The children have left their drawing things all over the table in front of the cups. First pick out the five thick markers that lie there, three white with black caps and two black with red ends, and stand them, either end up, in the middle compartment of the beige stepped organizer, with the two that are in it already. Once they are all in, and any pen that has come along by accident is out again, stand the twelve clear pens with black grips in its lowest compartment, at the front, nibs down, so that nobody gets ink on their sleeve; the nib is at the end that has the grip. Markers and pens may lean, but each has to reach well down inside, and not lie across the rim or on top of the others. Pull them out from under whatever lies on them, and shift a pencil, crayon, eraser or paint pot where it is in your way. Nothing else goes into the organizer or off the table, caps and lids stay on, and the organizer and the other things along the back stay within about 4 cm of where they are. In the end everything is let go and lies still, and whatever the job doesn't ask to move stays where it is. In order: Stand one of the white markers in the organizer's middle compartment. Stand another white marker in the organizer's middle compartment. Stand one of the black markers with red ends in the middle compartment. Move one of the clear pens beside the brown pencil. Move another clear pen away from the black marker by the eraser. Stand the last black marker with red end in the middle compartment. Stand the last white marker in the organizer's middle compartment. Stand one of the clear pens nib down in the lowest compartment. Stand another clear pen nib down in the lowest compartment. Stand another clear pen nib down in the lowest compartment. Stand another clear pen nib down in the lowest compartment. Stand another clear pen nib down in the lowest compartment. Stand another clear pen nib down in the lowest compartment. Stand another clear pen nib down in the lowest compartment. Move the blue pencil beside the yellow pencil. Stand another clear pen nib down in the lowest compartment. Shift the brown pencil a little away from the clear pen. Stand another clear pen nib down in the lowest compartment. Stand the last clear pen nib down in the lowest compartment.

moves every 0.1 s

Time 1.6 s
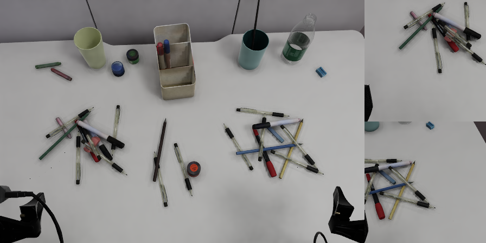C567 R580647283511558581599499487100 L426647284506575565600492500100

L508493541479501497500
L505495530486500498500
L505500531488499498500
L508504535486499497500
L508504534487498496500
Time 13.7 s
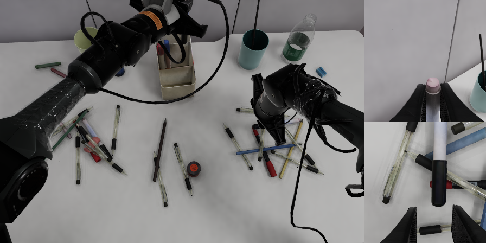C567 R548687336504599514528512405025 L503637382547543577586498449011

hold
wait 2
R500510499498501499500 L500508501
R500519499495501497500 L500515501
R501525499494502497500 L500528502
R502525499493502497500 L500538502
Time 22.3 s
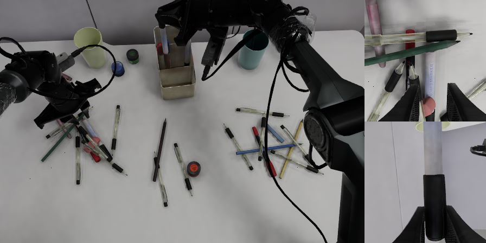C567 R487645379412540527468493405014 L437692340510599497579494561022

R499549499499492500490 L501496488506497504500
R499546498499492500490 L501497489506497504500
R498540497499493500490 L501498490506496503500
R498536496499494500490 L500498492506496503500
R498529497499495500490 L500498493507496503500
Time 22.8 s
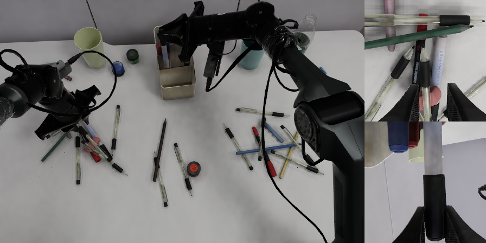C567 R487662378410540517478492403014 L438691334506600504574493567022

R499525497500495500490 L500498493507497503500
R499522498499496500490 L500499496505499502500
R499518498500497500490 L500499499504500501500
R499516499 L500499500503501501500
R499515499500497500490 L500499500502502501500
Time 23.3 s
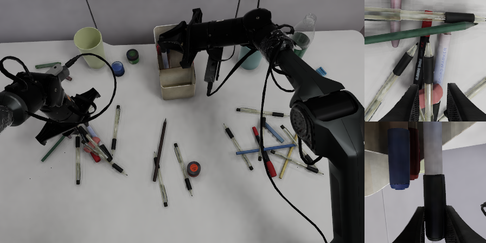C567 R487668378409540514481492402014 L438691333505600508572491569022

R499513498500498500514
R500511498499498500511
R500509498500499500508
R500508498
R506502497499500500500
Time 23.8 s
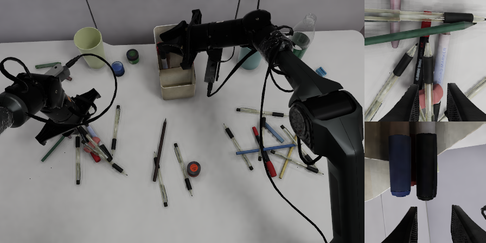C567 R487669378409539513482493402024 L438690333504600509573491568022

R512497496498501499500
R523489492497503499500
R530482488497505499500
R532483486496505499500
R532491480494506498500
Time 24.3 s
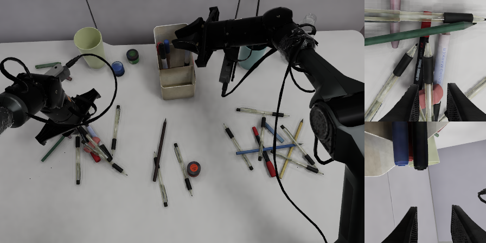C567 R497661375410541518476489403024 L438690333504600509573491568022

R532500475491507498500
R532505470490508497500
R522506481493506498500
R522509481493507497500
R524513477491509497500
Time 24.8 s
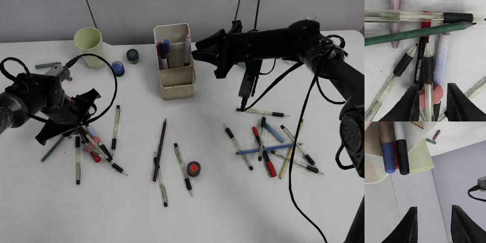C567 R508660365413545520468480407024 L438690333504600509573491568022

R528516471489511497500
R522513478491509498500
R522514478492509497500
R523517474491510497500
R526520469489511496500
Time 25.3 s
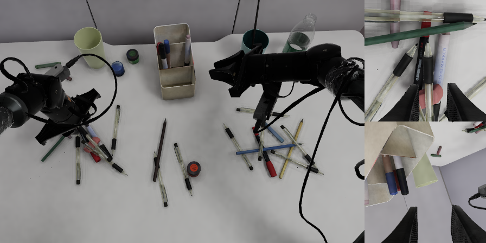C567 R518664354418551525456471415024 L438690333504600509573491568022

R521517477491509497500
R520518477492509497500
R522520473491510496500
R525523468490512496500
R520520476492510497500
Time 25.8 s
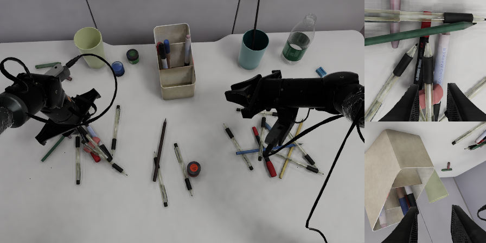C567 R526668344423557529445465424024 L438690333504600509573491568022

R520521476492510497500
R521522473491511496500
R524525468490512495500
R518520476492509496500
R518521476493510495500
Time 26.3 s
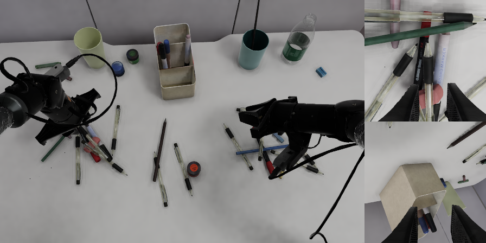C567 R535674333430563534434461436024 L438690333504600509573491568022

R520523473492512495500
R519523473492512495500
R520524472492512494500
R522525471492513492500
R523526471493513491500
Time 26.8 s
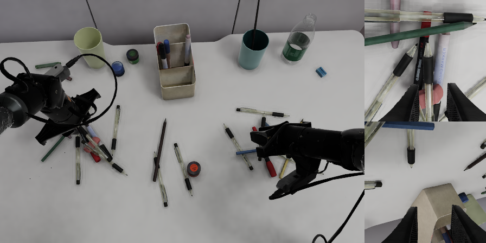C567 R543682322442572539421463451024 L438690333504600509573491568022

R522526472493513490500
R520523475494512489500
R518522477495510489500
R515520478496508489500
R513519480497507488500
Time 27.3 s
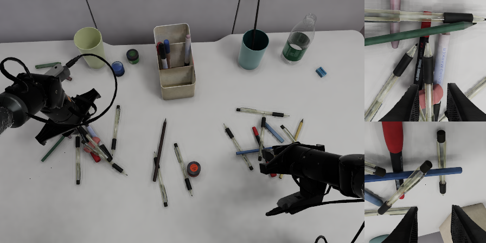C567 R550688314459580544410473465024 L438690333504600509573491568022

R509514485497504491500
R509513487497504491500
R509513487498503491500
R508512487498502491500
R508512488498501491500
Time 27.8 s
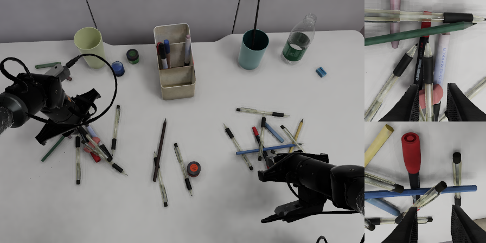C567 R553691312469584545406482470024 L438690333504600509573491568022

R508511489498501490500
R508511489499501490500
R509511489499501489500
R510511489499500487500
R509510490499500489500
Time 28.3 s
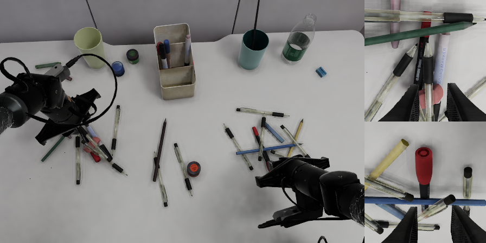C567 R555693309481586547405495471024 L438690333504600509573491568022

R507508492499500492500
R506507493498500496500
R504507493498500497500
R504507493498499497500
R504507493498499497500
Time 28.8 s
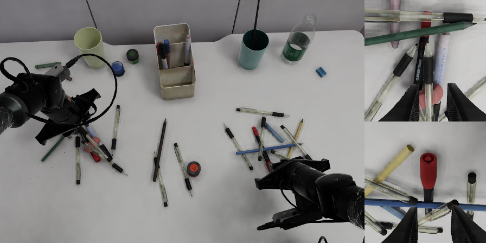C567 R555693309483587547404497472024 L438690333504600509573491568022

R503506495
R502504497
R501503498
R501502499
hold
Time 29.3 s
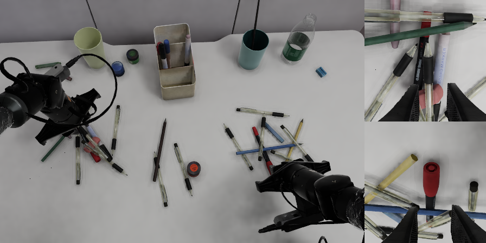C567 R556695307485588546405499470024 L438690333504600509573491568022

hold
hold
hold
hold
R499509501496500499500 L500508500498500500500
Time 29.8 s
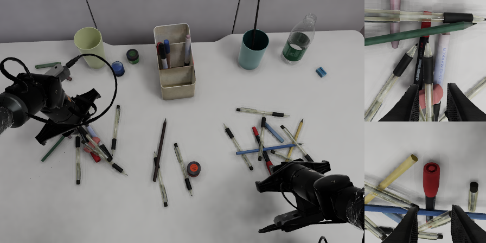C567 R556695307485588545405499470024 L438690333504600509573491568022

R499518503491500498500 L500517500495500501500
R497521507490500497500 L501523500493500501500
R496519511492501497500 L501524501493500501500
R497515510494500498500 L501519503495500501500
R497512509495500499500 L501515503496500500500
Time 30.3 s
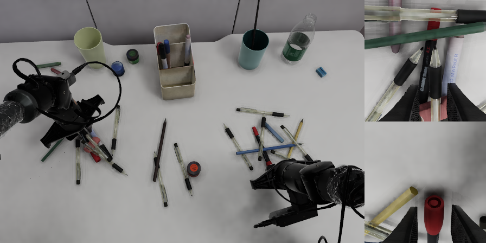C567 R556704308490594533404500471024 L438698332503600501573498568022

R497509508497500499500 L501511503497500500500
R498506508498500499500 L501509503497500500500
R499503507 L500506503
R499503504 L500504502
R500503503499500500476 L500503502499499500478
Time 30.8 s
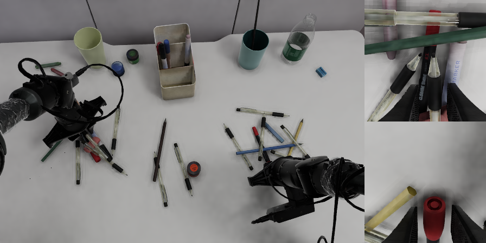C567 R555705309490595531405500470019 L438701332502600498574499567016

R500500500500500500476 L500500500500500500478
R500500500500500500486 L500500500500500500492
R500500500500500500486 L500500500500500500492
R501500500500500500486 L500500499499500500492
hold
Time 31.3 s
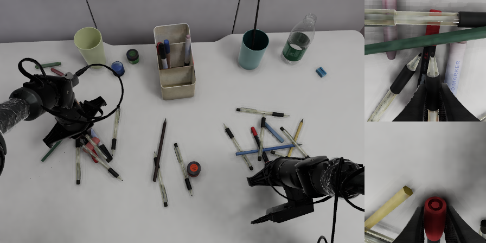C567 R554705309490595531405500470014 L438701332502600498574500567009

hold
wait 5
R500499498499501504490 L501495501501499499493
R500497496498502508490 L502491503503499499493
R499495491495503513490 L511480500506501499493
R496493488493502517490 L520471497508502498493
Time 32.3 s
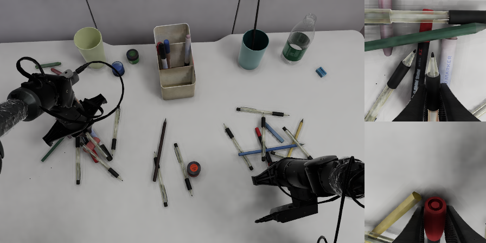C567 R556705308484595528404491474014 L440697333503600502575496566009

R494493489494502515490 L520475495507502498493
R495492489493500513490 L526488492505503499493
R497491489493499512490 L532498489502504500493
R499491489491499513490 L538503487502505500493
R498492493494499510490 L529502492502503500493
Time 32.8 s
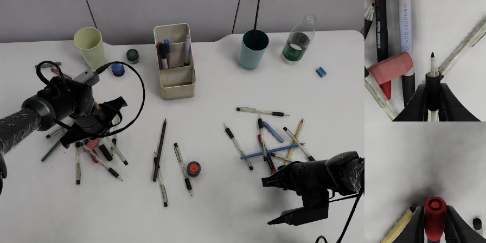C567 R557703303469593518406473477014 L453692330505600507580492560009

R499490490492499511490 L526512494500503501493
R501488486489499512490 L526521494498503502493
R501488486490499511490 L524522496498503502493
R502487482488500512490 L519522499499501501493
R502485478486502514490 L515521502499500501493
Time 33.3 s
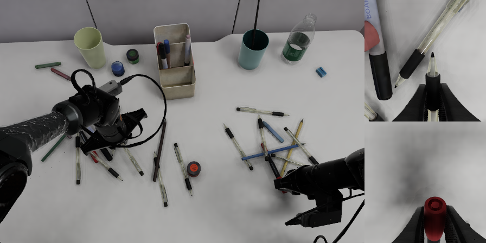C567 R559700297456590505411458483014 L462700326502600502583497556009

R501480477485504517490 L510519504499500501493
R501477477485504518490 L507516504499500501493
R499470484489504519490 L504512505499499501493
R498464490493504519490 L503509505
R497472495496503514490 L502506504
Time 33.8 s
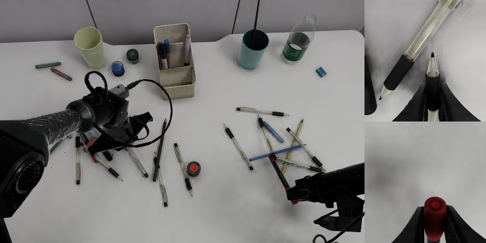C567 R561691290437578495422437498014 L464706326500600499583500556009

R497482499499501508490 L501503503
R497491501500500503490 L501502504
R498494502 L501501504501499500514
R498494502 L501500504502499500513
R498495502 L501500504502499500509
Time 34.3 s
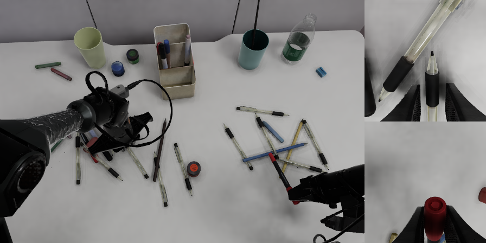C567 R561689290435575494425434499014 L464706326500600499583500556020

R498496502 L501500503
R499497501 L501492502503500499500
R499498501 L501484502504500498500
L501485501504500498500
L500485499504500498500
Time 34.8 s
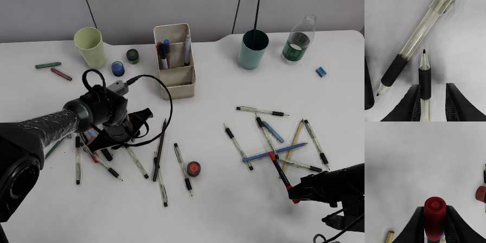C567 R560688290434575495425434499014 L465702328502600503583497556020

L499487497503500498500
L498487497503500498500
L498488498503500498500
L499490498
L499491498502500499500
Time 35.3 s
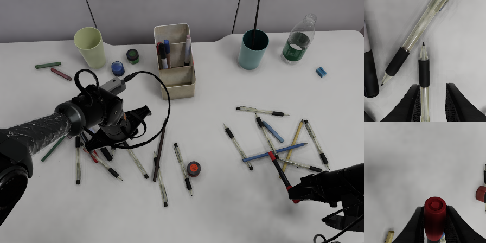C567 R560688290434575495425434499014 L465697328504600507583493556020

L499491498502500499500
L499491497
L498494497501500499500
L498497497
L498499496
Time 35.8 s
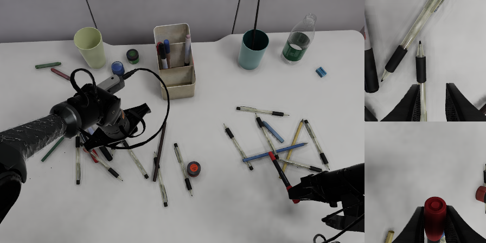C567 R560688290434575495425434499014 L465694328505599509583490556020

L498500497
L498500497
L498500497
L499500498
hold
